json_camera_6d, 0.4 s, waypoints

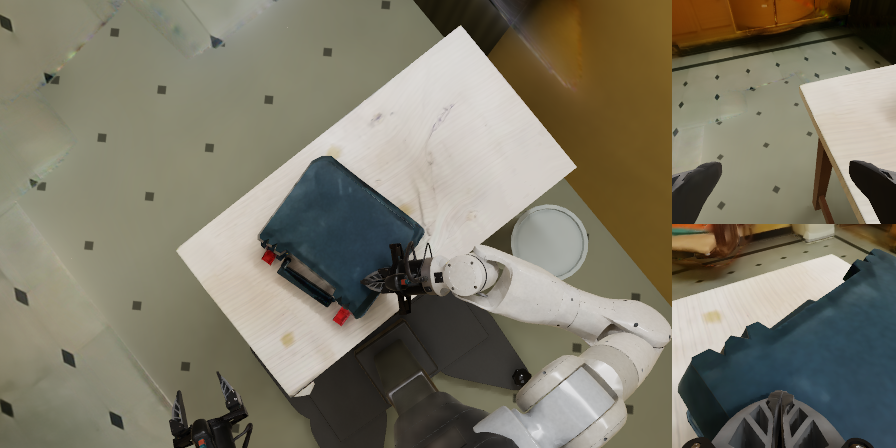R 68 127 1155, -79 15 60, -14 -99 5, 0. L -277 337 1083, -37 -69 62, 91 -41 8, 82. Camera 1272, 0 -6 -100
{"right": {"position": [0.068, 0.127, 1.155], "rotation": [-0.602, 0.044, -0.797, -0.144, -0.988, 0.054], "gripper": 0.000}, "left": {"position": [-0.277, 0.337, 1.083], "rotation": [-0.200, -0.597, -0.777, 0.909, -0.410, 0.081], "gripper": 0.082}}

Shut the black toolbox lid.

{"right": {"position": [0.066, 0.130, 1.165], "rotation": [-0.595, 0.038, -0.803, -0.139, -0.989, 0.056], "gripper": 0.000}, "left": {"position": [-0.277, 0.337, 1.083], "rotation": [-0.200, -0.597, -0.777, 0.909, -0.410, 0.081], "gripper": 0.082}}
